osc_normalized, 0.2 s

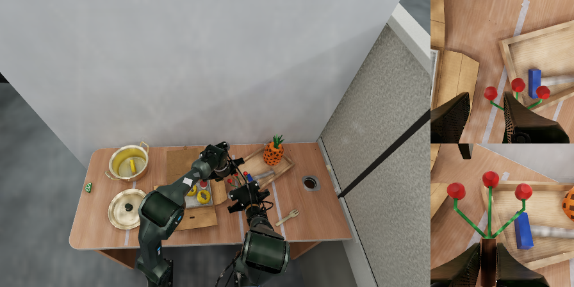R 277 -168 56, 76 9 -65, 32 -91 25, 14. L 328 -93 113, 18 -21 -96, 32 -91 26, 34. Camera -122 -37 1001, 56 -2 -83, -3 -100 0

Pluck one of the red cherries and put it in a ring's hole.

[0.000, -0.003, -0.002, 0.000, 0.000, 0.000, 0.81, -0.001, -0.001, -0.004, -0.002, 0.004, 0.001, 0.32]
